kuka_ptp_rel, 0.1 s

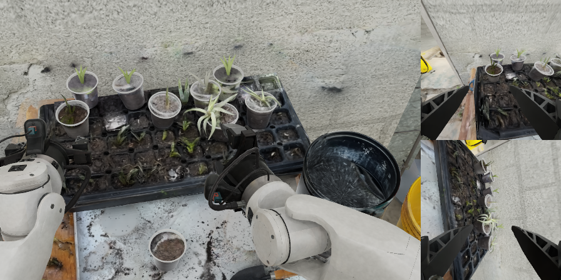R joints -53 -34 27 -112 -12 38 -1, 541 -148 231, 91 22 -34, 37 -14 92, 78. L joints 63 -70 -64 -92 -46 46 31, 618 153 208, 85 -7 -53, -8 -100 0, 80. Camera -6 -8 951, 61 -13 -78, -18 -98 2

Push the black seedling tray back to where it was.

R: PTP_REL {A1 -2.97, A2 -5.06, A3 3.08, A4 2.06, A5 4.63, A6 -0.37, A7 -4.18}
R: GRIP(77.0)
L: GRIP(80.1)
